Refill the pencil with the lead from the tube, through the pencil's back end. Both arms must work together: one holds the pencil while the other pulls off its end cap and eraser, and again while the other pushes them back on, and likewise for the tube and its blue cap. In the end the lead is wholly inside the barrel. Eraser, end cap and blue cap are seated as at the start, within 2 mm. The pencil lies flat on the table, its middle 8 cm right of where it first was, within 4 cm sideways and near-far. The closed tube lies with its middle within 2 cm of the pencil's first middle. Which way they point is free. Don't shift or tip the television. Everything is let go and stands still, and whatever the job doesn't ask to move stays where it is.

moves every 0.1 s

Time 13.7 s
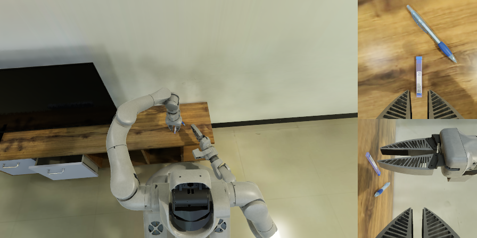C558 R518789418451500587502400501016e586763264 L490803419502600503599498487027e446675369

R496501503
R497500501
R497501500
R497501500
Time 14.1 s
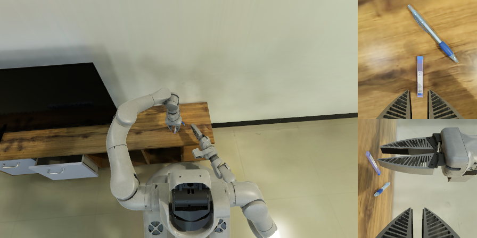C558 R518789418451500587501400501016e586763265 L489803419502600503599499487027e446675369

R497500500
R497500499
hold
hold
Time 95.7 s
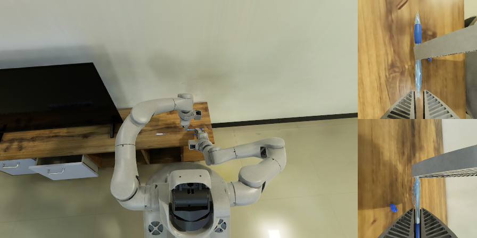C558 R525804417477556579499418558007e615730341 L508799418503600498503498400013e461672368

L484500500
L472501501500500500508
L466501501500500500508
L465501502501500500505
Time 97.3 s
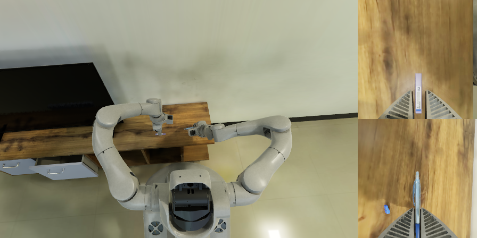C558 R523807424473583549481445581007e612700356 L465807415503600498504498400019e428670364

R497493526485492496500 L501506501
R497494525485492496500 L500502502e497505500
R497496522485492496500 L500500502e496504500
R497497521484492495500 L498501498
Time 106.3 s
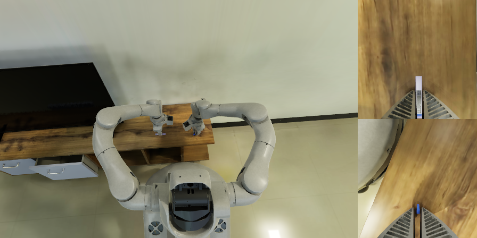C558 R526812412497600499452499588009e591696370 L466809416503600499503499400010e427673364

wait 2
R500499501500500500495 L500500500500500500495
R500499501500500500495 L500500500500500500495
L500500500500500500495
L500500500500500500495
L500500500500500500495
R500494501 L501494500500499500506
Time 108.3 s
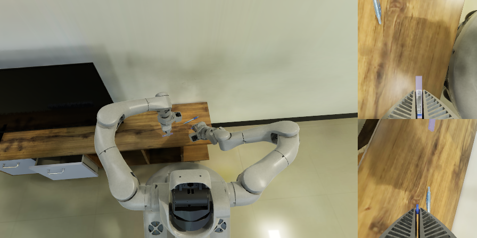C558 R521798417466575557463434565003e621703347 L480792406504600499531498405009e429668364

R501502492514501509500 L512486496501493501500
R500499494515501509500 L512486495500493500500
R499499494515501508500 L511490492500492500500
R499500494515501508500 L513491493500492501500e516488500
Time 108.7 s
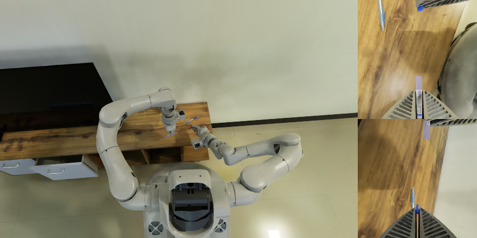C558 R520794418458553573474415547003e626713336 L485787403504600499542498409009e433666364

R499501493514500508500 L516491496500493501500e523482499
R501503494513500507500 L528489511502495499500
R499504494511500507500 L530493516502498499500
R499504495508500506500 L528497512
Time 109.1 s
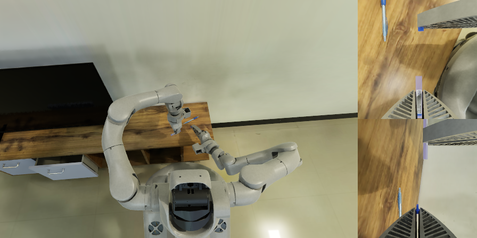C558 R520793418453533582484406529003e626721330 L494784406503600501547499412009e443662365

R498502495507500505500 L523500508e533491498
R497500497507500504500 L517501507e531489496
R497501497506500503500 L519495511
R497501497505500503500 L515497508
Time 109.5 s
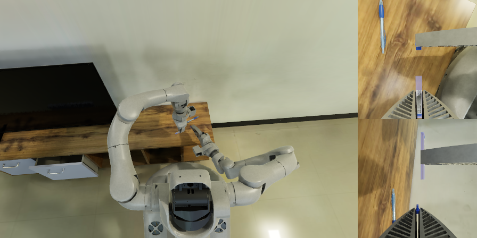C558 R519792418452522585489402519003e625726328 L500784409503600500547499412009e453659365

R497501497504500503500 L510500506
R497501498503500502500 L508501504e520491494
R498501498 L507500503e522488493
R498498499505499504500e497513490 L512494507
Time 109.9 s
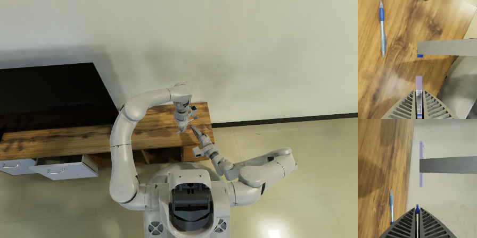C558 R518791418451515586492401513003e624729327 L502785410503600500547499412009e459657364

R497494500510500506500e494521486 L510497505
R500505495508500505500 L507499503
R497505494506500504500 L504500502e515493494
R497501497505500503500 L502501501e516491493
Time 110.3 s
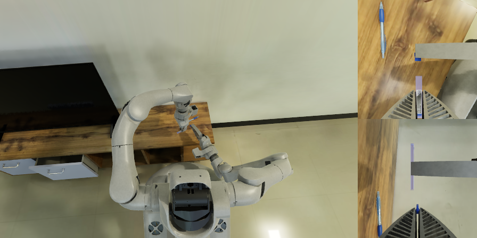C558 R518789418450501587499400501003e622735323 L503785410503600500548498412009e463656363

R498503497502500502500e497512489 L507496504
R499503498e499508489 L505498501
R501508495 L503499500
R501503499
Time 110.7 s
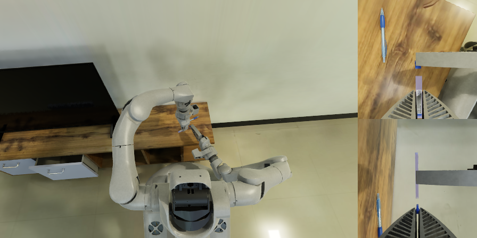C558 R517789418450500587500400500003e621738321 L504784411504600500547499412009e464654362

hold
hold
hold
hold
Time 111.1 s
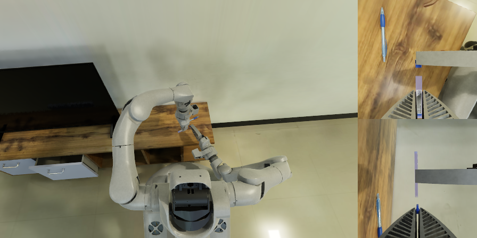C558 R517789418450500587500400500003e621738321 L504784411503600500547499412009e465654362

hold
L504500502
L506500503
L505500502
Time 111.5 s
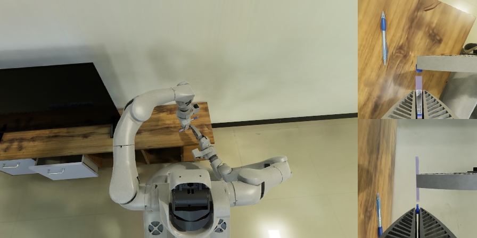C558 R517790418450500587500400500003e621738321 L506784412504600501547499412009e466655361

L504500501e515499495
L503500501e517499494
L506497504
L504499502
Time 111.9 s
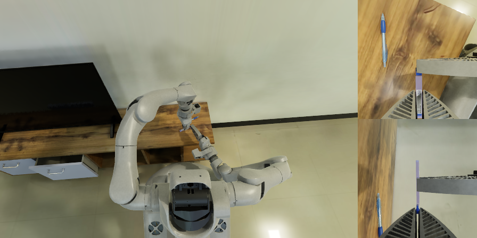C558 R517790418450500587500400500003e621738320 L507784413504600500547499412009e471654360

L502500501
L501500501
L501501500e509500497
L501501500e510500496
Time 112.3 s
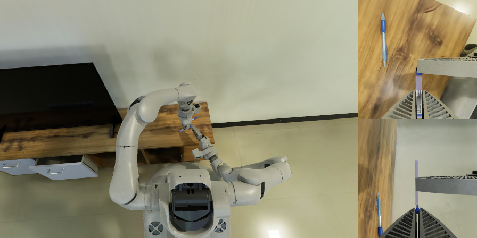C558 R518790418450500587500400500003e621738320 L507784413503600500547499412009e472654360

L504498502
L503499501
hold
hold
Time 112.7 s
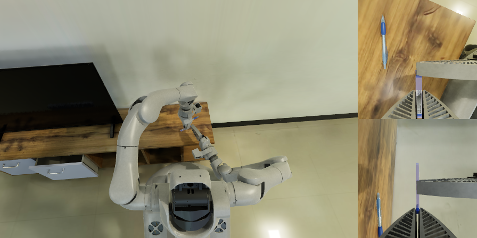C558 R518790418450500587500400500003e621738320 L508784413504600500547499412009e474654359

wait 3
L501500501
L502500501
hold
L501500501
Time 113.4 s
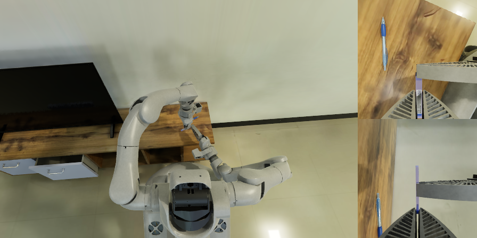C558 R518789418450500587500400500003e621738320 L509784414504600501547499412009e474654359

hold
hold
hold
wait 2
R500500500500500500511
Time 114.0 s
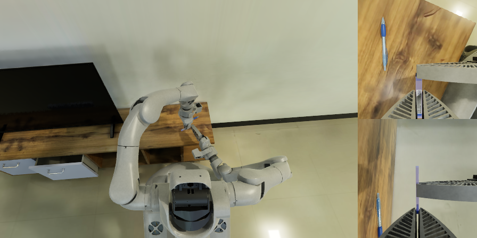C558 R518790418450500587500400500005e621738320 L509784414504600500547499412009e474655359

R500500500500500500511
R500500500500500500508
hold
hold
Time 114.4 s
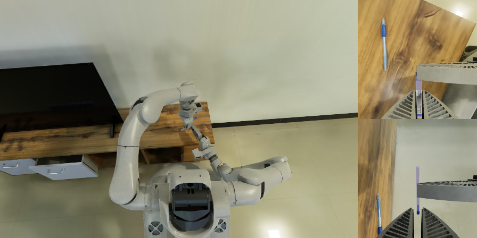C558 R518790418450500587500400500013e622738320 L509784414504600501547499412009e474655359

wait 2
R508499503 L498500498
R516499506 L497500498
R527496503501503500500 L495501499
R535493498501505500500e512494475 L493501499
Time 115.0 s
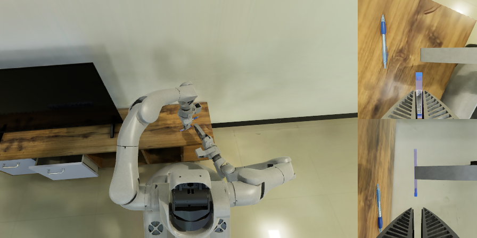C558 R525788420452499588501400499013e624735318 L507784413503600500547499412009e473654359

R533495495500505500500e511495471 L493501500
R533502485498506499500 L494506510501499500500
R532497482499507499500 L494511520
R535492484501508499500 L496514523501500501500
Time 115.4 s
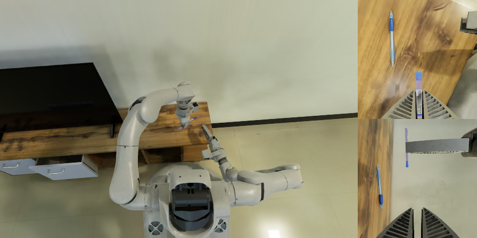C558 R538786415460500592501400500013e628732308 L504787418502600502548500412009e473657360

R522495491501505500500 L499509513
R513497495500503500500e503499484 L500511515501500500500
R512496495500503500500e502500483 L497516526502500500500
R513505487498503499500 L497519530502500500500
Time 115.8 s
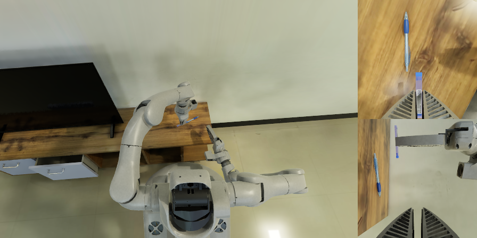C558 R544785413465499594501400500013e630731303 L502792427501600504548503412009e478665362

R509501493 L500514518
R504497499 L500514518501500500500
R502498501 L498515524502500501500
R502498501 L500516523
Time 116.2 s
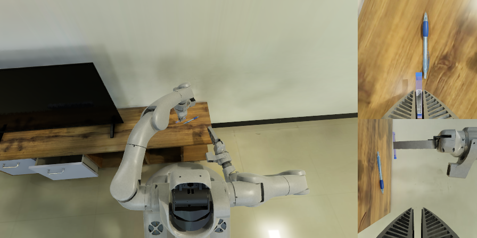C558 R545785411466500594500400500013e630731301 L500797437499600506548506412009e483677362

R502498501e499503492 L502515517501500500500e510534499
R502498501e499504490 L503515511e506528499
R499507494 L496518502
L498515501
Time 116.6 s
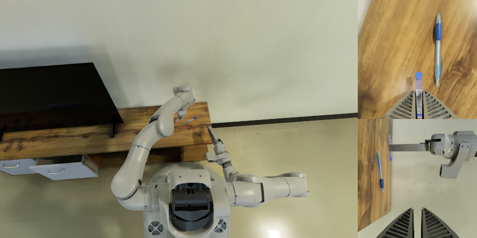C558 R546785411466500594500400501013e630731299 L499801442499600507548507413009e487689361

R500497502 L502511503501501500500
R500496503 L503509503
R500499501 L500506504
Re499503492 L500504502
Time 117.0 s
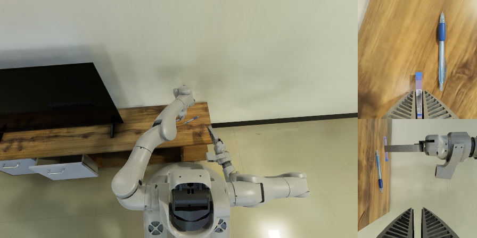C558 R545784412466499594500400499013e630732299 L499804443499600509548508412009e490695360

Re499503491 L501505501
R500507496 L501506500
L502506499
R500498501 L502505500e496497503
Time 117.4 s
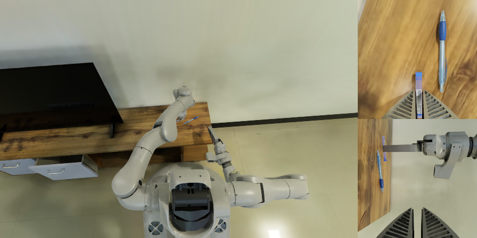C558 R546785411466500594500400500013e630732297 L500806443500600509547508412009e490697359

R500498501 L501502501e496496503
R500498501 L498502501
L499501500
hold
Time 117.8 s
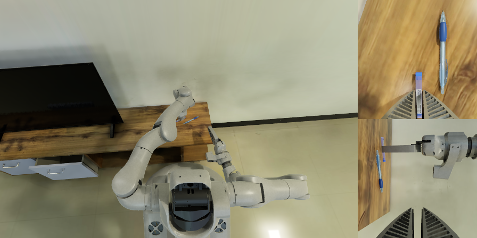C558 R545785412466500594500400500013e630732297 L500806443500600509547508412009e490696360

hold
hold
hold
L500502500500500500500
L501504500
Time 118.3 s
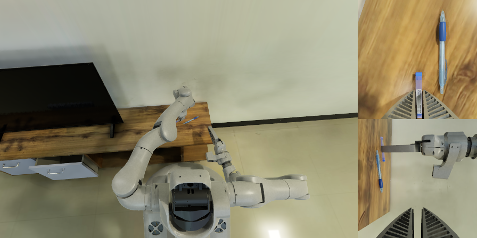C558 R545785412466500594500400500013e630732297 L500807443500600509547508412009e490696360

L501503501
L500502502e495496503
L499501502500500500514e495496504
L498500502500500501509
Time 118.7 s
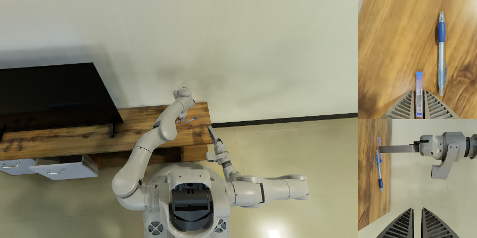C558 R545785412466500594500400500013e630732297 L500808443500600509547508412016e489696360

L499500501500500501505
hold
hold
hold
